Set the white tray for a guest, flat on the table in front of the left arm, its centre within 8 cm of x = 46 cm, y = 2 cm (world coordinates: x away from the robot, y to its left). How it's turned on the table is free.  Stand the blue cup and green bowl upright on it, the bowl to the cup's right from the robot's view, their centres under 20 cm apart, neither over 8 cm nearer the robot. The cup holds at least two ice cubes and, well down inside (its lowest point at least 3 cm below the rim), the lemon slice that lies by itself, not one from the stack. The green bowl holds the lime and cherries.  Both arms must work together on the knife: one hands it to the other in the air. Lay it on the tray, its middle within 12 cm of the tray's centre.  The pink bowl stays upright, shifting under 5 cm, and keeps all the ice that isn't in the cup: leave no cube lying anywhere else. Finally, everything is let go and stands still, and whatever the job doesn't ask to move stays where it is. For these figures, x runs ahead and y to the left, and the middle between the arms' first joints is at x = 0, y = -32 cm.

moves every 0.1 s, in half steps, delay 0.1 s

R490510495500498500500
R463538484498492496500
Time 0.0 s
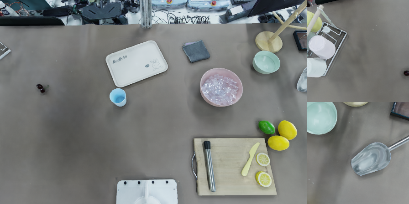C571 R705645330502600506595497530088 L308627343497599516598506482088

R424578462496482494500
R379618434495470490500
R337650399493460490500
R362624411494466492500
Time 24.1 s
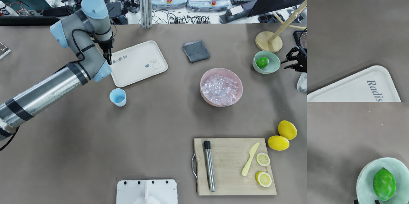C571 R664678358482595525445470578026 L453679370493599510496490599088

L651526446502456492500
L639524447502460492500
L625520450502464492500
L611516454502468494500
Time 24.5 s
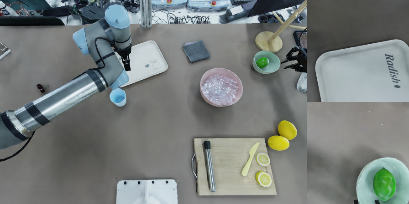C571 R664678358482595525445470578026 L471682363494599510477489597088

L596512459502472494500
L580510464500478496500
L564508471500482496500
L547506480500488498500
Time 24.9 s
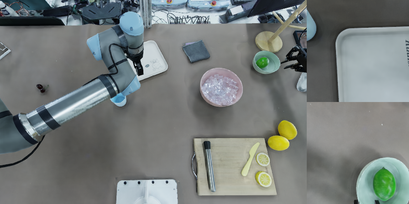C571 R664678358482595525445470578026 L483684358495599510465489593088

L531502488500492498500
L518502493
L510500497
L506500498
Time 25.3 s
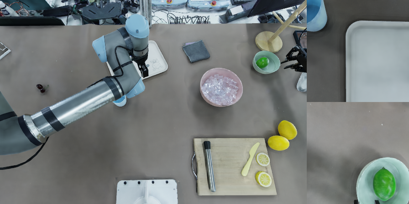C571 R664678358482595525445470578026 L487684356496599509461490591088

L506500498
L504500498
hold
hold
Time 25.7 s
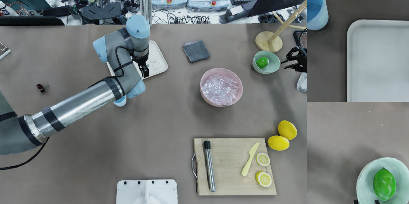C571 R664678358482595525445470578026 L488684356496599509460490591088

hold
hold
L502510496500500500483
L504520492500500500483
L507528490500500500483
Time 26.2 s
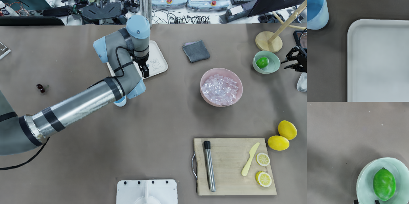C571 R664678358482595525445470578026 L488685356496599509460490591088

L509536486
L509540486500500500481
L509540486500500500483
L507534488500500500483
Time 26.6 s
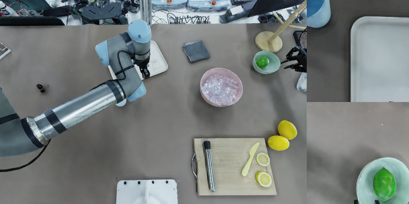C571 R664678358482595525445470578026 L489689355496599509461490591071

L507532488500500500465
L507530490500500500480
L507528490500500500482
L507526490500500500483
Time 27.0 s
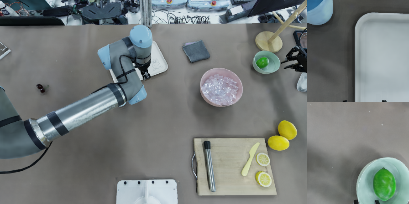C571 R664678358482595525445470578026 L490693353496599510461490591046

L505526490
L504518494
L502518496
L502516498
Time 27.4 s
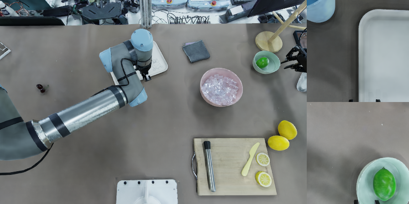C571 R664678358482595525445470578026 L491696352496599510461490591036

L500518498
L500518498
L500516498
L500516500
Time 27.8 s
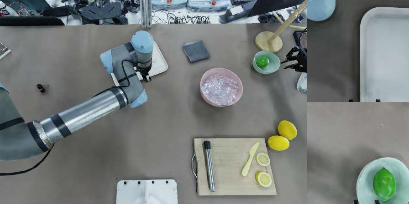C571 R664678358482595525445470578026 L491697352496599510461490591036

L500512500
L500512500
L500510500
L498510500
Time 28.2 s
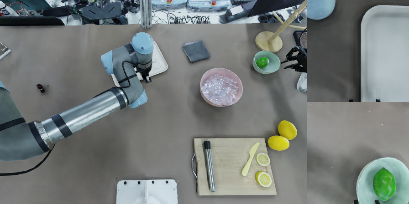C571 R664678358482595525445470578026 L491699352496599510461490591036

L498510500
L498510502
L498510502
L500508502
